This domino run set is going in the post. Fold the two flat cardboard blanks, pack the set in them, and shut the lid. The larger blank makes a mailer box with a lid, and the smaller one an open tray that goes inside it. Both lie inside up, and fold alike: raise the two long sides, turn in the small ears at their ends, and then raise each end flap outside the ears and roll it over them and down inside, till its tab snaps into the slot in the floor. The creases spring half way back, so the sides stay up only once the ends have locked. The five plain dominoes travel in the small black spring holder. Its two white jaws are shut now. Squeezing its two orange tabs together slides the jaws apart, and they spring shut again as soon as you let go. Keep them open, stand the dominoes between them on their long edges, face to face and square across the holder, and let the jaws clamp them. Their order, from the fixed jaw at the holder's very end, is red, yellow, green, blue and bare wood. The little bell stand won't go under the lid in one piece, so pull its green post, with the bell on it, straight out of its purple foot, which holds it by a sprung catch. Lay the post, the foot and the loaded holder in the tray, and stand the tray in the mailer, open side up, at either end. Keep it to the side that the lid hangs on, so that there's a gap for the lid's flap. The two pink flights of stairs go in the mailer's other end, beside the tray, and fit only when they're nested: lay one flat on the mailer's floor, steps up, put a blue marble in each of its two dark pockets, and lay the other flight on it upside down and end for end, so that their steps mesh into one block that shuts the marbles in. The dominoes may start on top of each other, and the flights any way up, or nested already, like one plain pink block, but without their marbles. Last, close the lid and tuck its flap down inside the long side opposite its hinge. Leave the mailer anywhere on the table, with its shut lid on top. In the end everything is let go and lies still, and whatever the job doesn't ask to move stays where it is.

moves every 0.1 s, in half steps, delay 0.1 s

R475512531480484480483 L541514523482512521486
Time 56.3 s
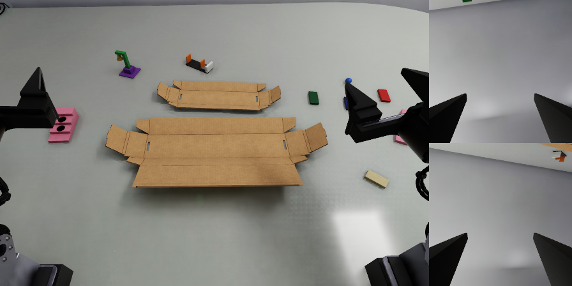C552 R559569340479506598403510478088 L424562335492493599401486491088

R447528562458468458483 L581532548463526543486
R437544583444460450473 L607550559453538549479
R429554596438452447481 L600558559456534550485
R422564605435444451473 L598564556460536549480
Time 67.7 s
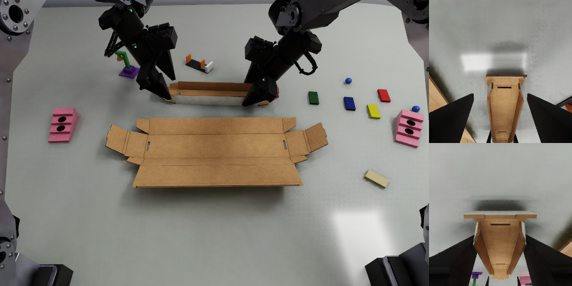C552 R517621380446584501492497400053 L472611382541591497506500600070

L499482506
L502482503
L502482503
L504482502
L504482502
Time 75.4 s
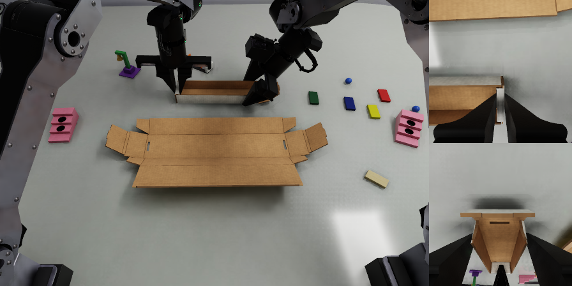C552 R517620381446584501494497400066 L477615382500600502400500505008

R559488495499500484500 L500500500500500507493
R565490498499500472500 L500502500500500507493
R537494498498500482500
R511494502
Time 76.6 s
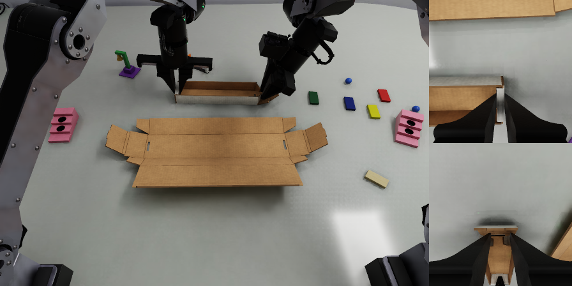C552 R528618380455589499493496400025 L477615382496600501400496505008

R542456502486532519500
R535478499475548509500
R526496493462564503500
R526502493453574502500
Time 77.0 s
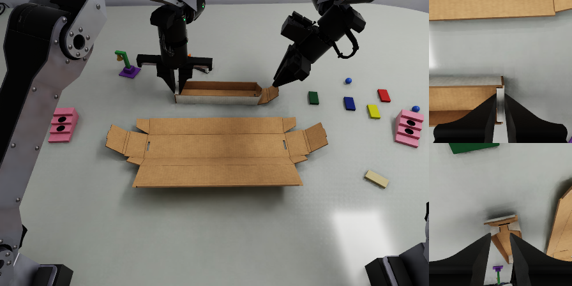C552 R534610381447584503474487404025 L477615382496600501400496505008

R527504494453576502500
R529504498453578502500
R528504496452576500500
R528504496452576500500
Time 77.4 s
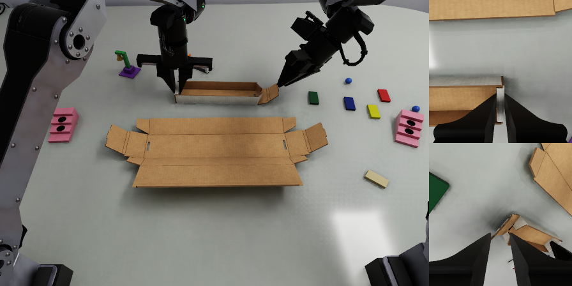C552 R538611380446584504426455450025 L477615382496600501400496505008

R525510498460568500500
R522516500465558501500
R509536499478534500500
R499556498490514499500
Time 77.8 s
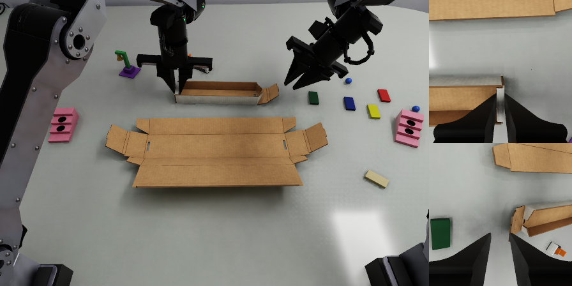C552 R542612380448585505415447501025 L477615382496600501400496505008

R482540498494506502500
R469514496496502505500
R457492499500498507500
R456482502501498509500
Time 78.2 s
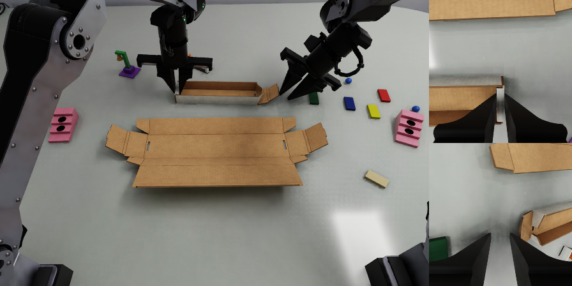C552 R539618379446584503416446508025 L477615382496600501400496505008

R456480505502500506500
R454482506502500506500
R451492505503500508500
R450502504502500511500
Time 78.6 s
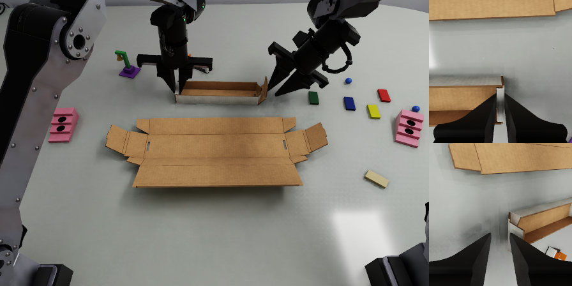C552 R532615379443582503418443508025 L477615382496600501400496505008

R458502501502498506500
R471498500501498497500
R486502500499500487500
R491504501499500477500
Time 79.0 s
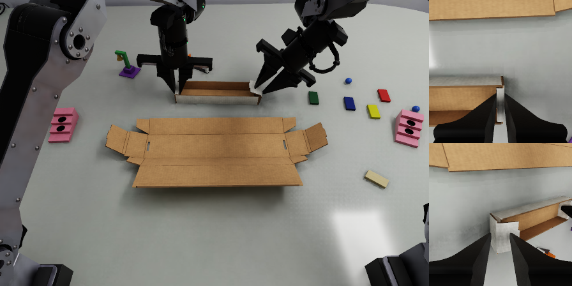C552 R524614380442581505419441506025 L477615382496600501400496505008

R490514499497500473500
R486522500497500473500
R492524498496500472500
R501520497498498471500
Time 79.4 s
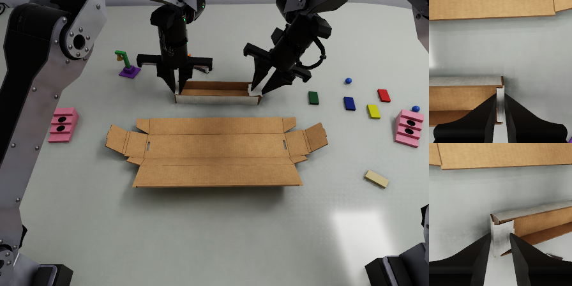C552 R523617381458591505410458507025 L477615382496600501400496505008

R505512497498500471492 L500500500500500496493
R504510500497500469492 L500500500501500490493
R504508500498500471488 L498500501500500493493
R500506500498500475491
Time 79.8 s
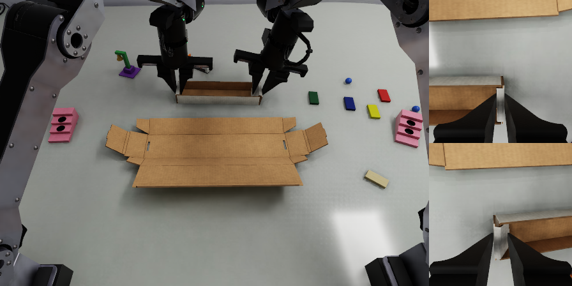C552 R524618381475597504403475507018 L478615382498600502400498505008

R497504499496500476486
R496502498496500476489
R494502499499500487492
R496502500501500497492
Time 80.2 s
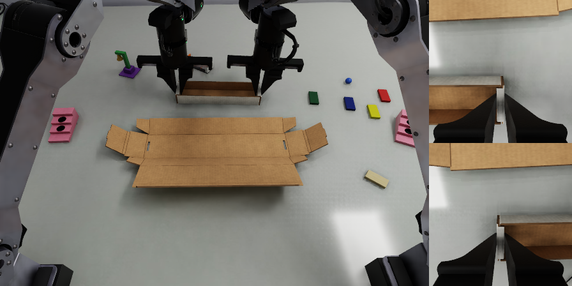C552 R526619381494600502400494508008 L478615382499600502400499506008

R497502499500500500492
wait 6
R497500499500500500514 L500500500500500500514
R497502499500500500513 L500500500500500500513
R499500498500500500509 L500500500500500500509
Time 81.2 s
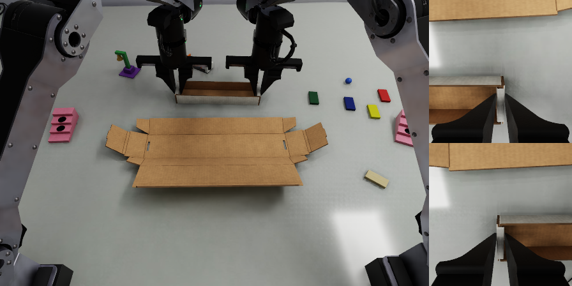C552 R525619380495600502400495507015 L477615382500600502400499506015

hold
R504498502
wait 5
R501470497 L501470502
R502440496 L502440503502502499500
R528424470501512502500 L513440542517518489500
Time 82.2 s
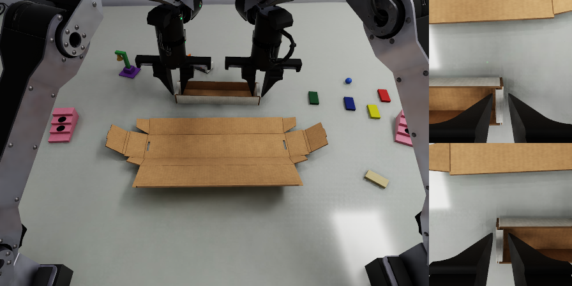C552 R525617379496600500400496507020 L477613381499600500400499506020

R551424446503520501500 L522450579533536481500
R577446420499524498500 L521476596542540480500
R580466410499526498500 L520494597543540482500
R583482404498526497511 L521514598547544488540
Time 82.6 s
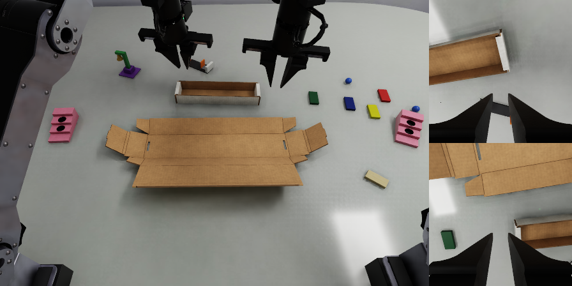C552 R535604369495600503402494521020 L481604396513597522405506532020

R584490401498526497511 L523526602551546491540
R585500403498528497516 L514526558528526496528
R585508403499528498511 L498518516506504498509
R582516402499526498516 L497506499
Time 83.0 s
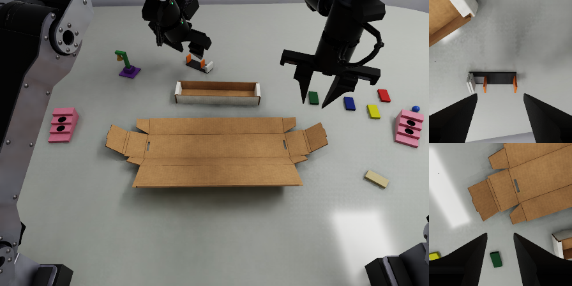C552 R550602351497600503408496539037 L484608411525588541416499554061

R580522403498528497512
R580534406498528497517 L501494502
R576542408499526498512
R573552410497524499506
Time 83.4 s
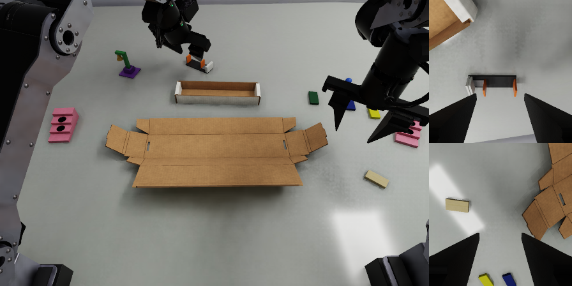C552 R566606334498600503418497557059 L484609411525588541416499554062

R572560413497522499500
R542540444497514499500
R513516475
hold
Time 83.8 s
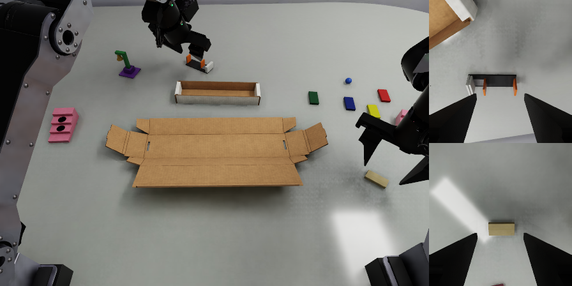C552 R577615321499600501426498567062 L484608411526588541416499554062

hold
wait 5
L504514507499502503500
L509528513
L509538518
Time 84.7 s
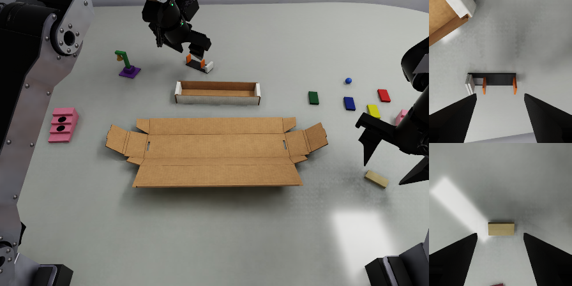C552 R577615321499600502426498567062 L485609413526587542416499554062

L507540515
L505528508
L505512504
L504506502
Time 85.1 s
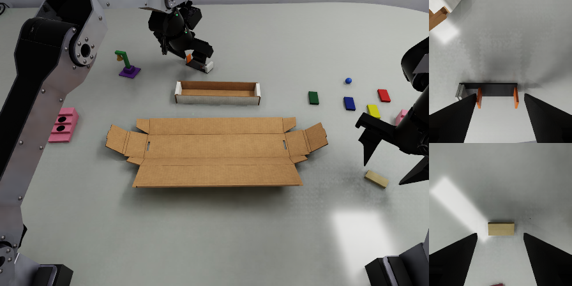C552 R577615321499600502426498567062 L486615415525588541416499555062

L498502504500502500485
L492502505500500500485
L489504505498500501476
L485504507498500501483
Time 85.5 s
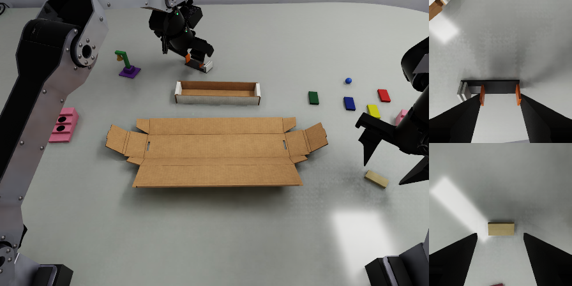C552 R577615321499600502426498567062 L486615416526587541417498555045

L484504508498500501476
L485504507498498501483
L485504507498498501475
L486504504498500501483
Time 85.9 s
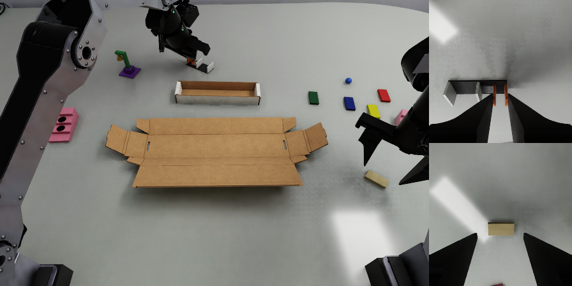C552 R577615321499600502426498567062 L484615418526587541417498555012

L489504502498500501494
L493504500498500501495
L497504499498500501495
L497504499
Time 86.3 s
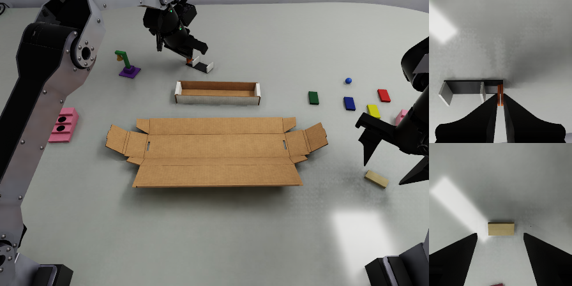C552 R577615321499600502426498567062 L482615418525587541417498555006

L496504498
L496504498
L497502499
hold
L497504499
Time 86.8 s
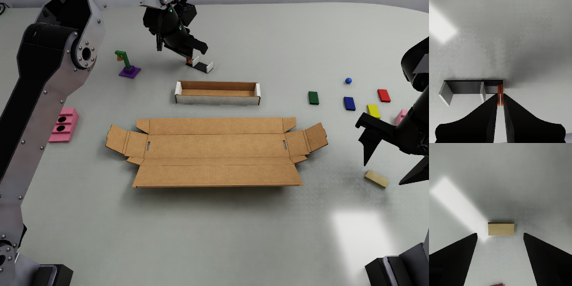C552 R577615321499600502426498567062 L482615418525587541417498555006

L499504498
L499504498
hold
L506474494501498497495
L511446488501496494495
L538438456502486484495
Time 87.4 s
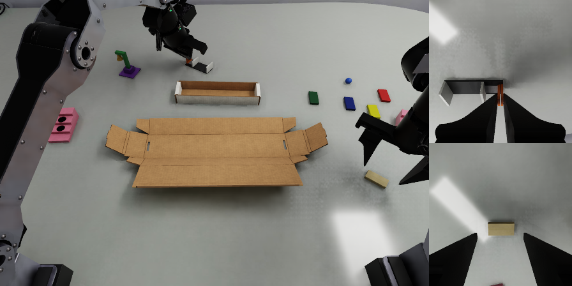C552 R577615321499600502426498567062 L482614417525588540416499555006

L565436434505478475495
L586454409504482469495
L585472403501482468495
L573486403497480469495
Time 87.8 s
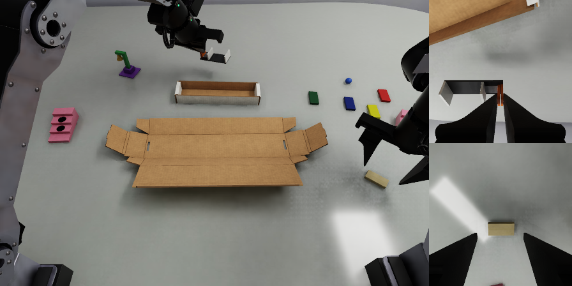C552 R577615321499600502426498567062 L492603408533582547411511543006

L571488404495480467495
L572488406494482466495
L578484407495484463495
L576490408492484462495
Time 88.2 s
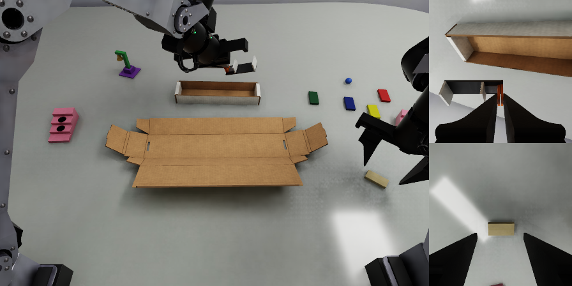C552 R577615321499600502426498567062 L509601388546573550411538526006

L575496406489486462495
L573504407487488461495
L573508407484488460495
L573514410482490461494
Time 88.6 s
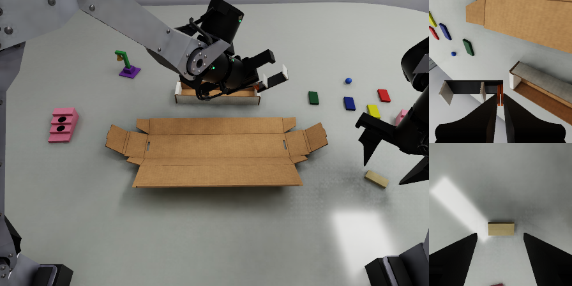C552 R577615321499600502426498567062 L525601371560563550424563512007

L575518409482492461494
L545512445489496476494
L514512477497500495494
hold
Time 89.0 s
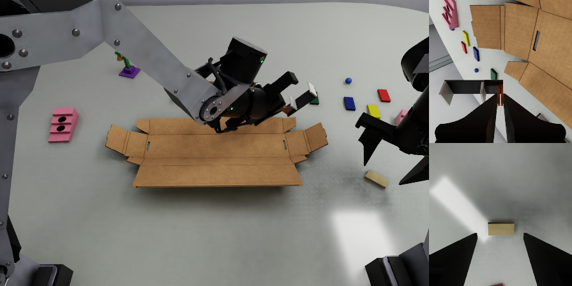C552 R577615321499600502426498567062 L536604356569555546437578502007

L502490503
L504488502
L504488502
L503492501
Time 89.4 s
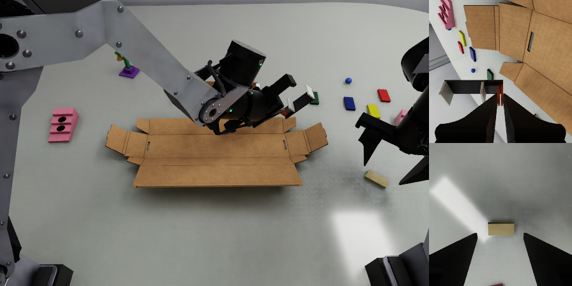C552 R577615321499600502426498567062 L536605356569555547437578501007

L503494501
hold
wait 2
R500512500
R501520502
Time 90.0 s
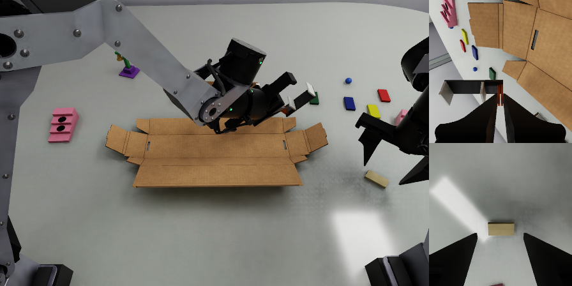C552 R577615321499600502426497567062 L536604357569554547438578501007

R500522500
R500520496
R501518497499500498500
R501518497
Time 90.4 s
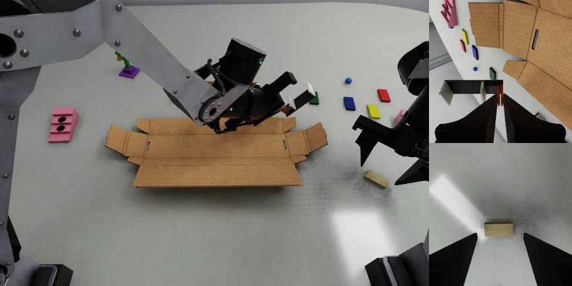C552 R577618322499600504426497567062 L536604357569554547438578501007

R501518497
R500514496
R500510496
R501508497
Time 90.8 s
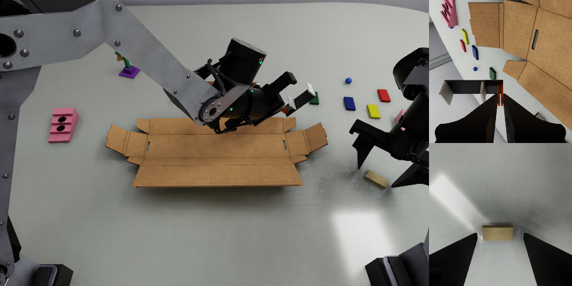C552 R577621323499600504425497566062 L536604357569554547438578501007

R501506497499500498468
R502504496499500498468
R502502496498500501481
R501502497498502501492
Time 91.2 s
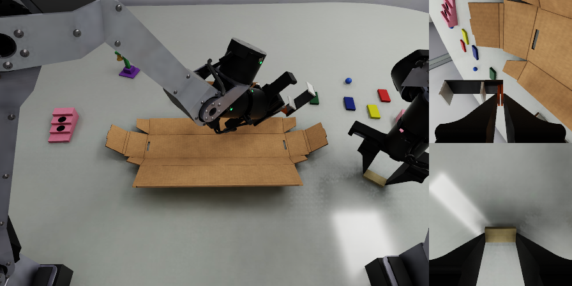C552 R577621323500600504425497566038 L536604357569554547438578501007

R501502497498502501492
R501502497500500500492
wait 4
R497472502498504501490
R493442504499506503490
R477412527505514511490
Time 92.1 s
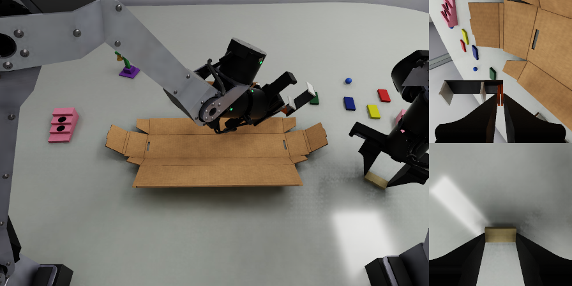C552 R577619321499600501426499567038 L536604357569554547438578501007

R462398548508522516490
R451398558506526520490
R446402561505530523490
R440410565503534527490
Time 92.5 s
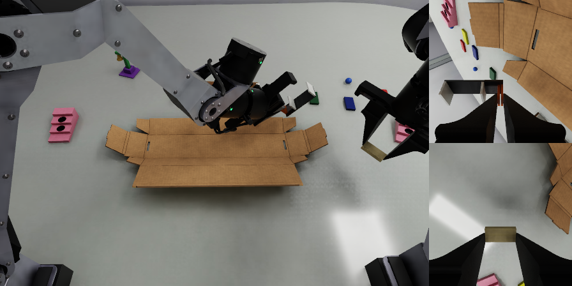C552 R569602328487599503440490580038 L536604357569554547438578501007

R434418567500534529490
R429432570495536532490
R423442573489538535490
R420462575482540535490
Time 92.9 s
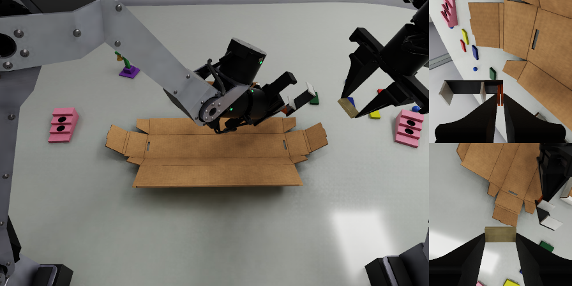C552 R554587341466594506468482593038 L536604357569554547438578501007

R417478578479538537490
R421514573477534534490
R429544567477530531490
R455560541486516519490
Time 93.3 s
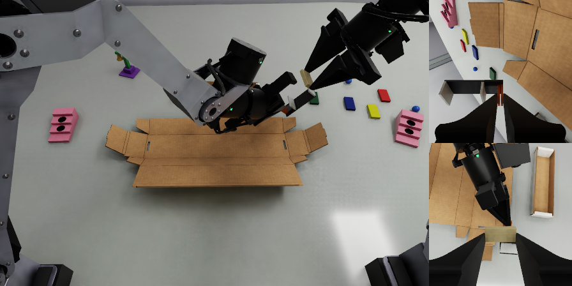C552 R538586355445583505500494600038 L536604357569554547438578501007

R479566519494504506490
R491538504
R494510499
R496496500
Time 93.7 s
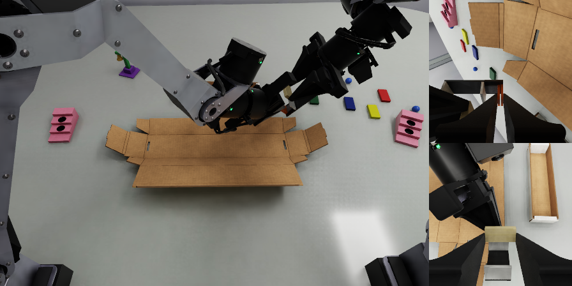C552 R534596359441580503505500600038 L536604357569554547438578501007

R497492502
R497492502
R497492502
R496494500
R497496499
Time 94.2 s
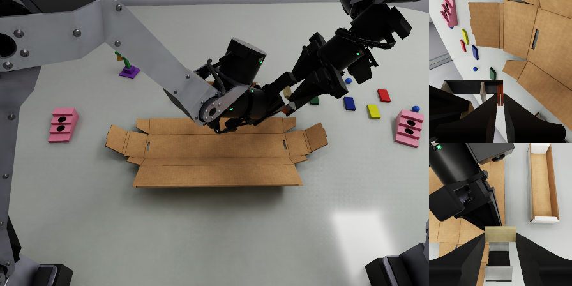C552 R534596359440580503505500600038 L536604357569554547438578501007

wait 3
R507506500
R513512499
R516514499498500501490
R513510499
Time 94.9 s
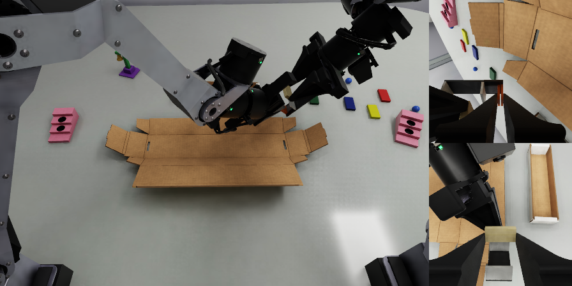C552 R534596359440580503504499600038 L536604357569554547438578501007

R509512499
R506516498
R507520500
R507520500
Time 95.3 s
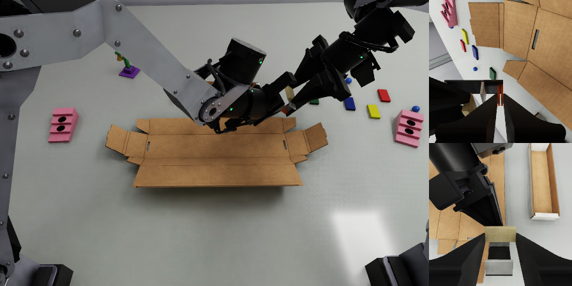C552 R536598359440580503505500600039 L536604357569554547438578501007

R504512500
R504506500500500500520
R503504501500500500520
R503504501502500499514
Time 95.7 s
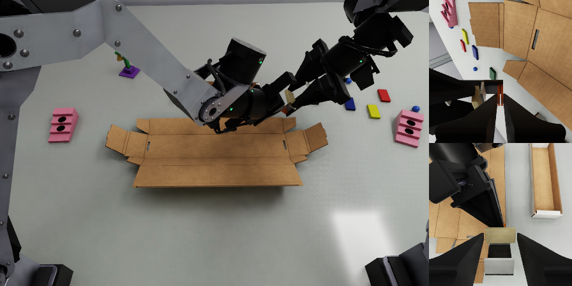C552 R536600359440580503505500600050 L536604357569554547438578501007

hold
hold
hold
hold
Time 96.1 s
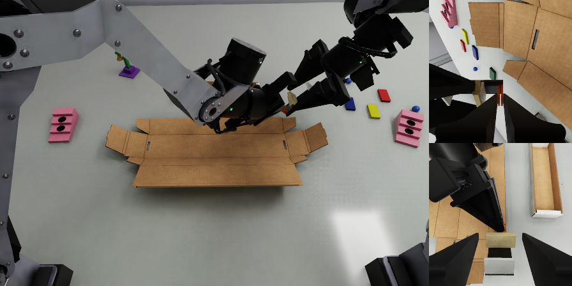C552 R536600359440580503505500600058 L536604357569554547438578501007

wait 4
R519474500
R538450499
R548438505503498501500
R548436507507494500500
R541462512519474493500
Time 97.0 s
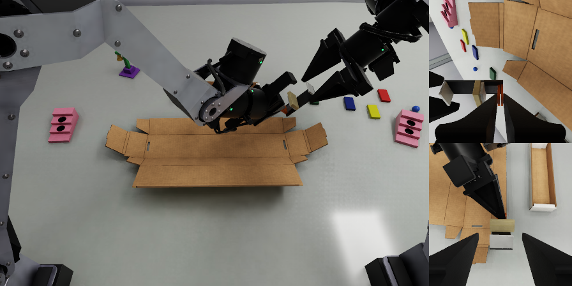C552 R543593358440580502502499600058 L536604357569554547438578501007

R534486516535452487500
R528502518538444485506
R527510516535442484506
R527512516535440484500
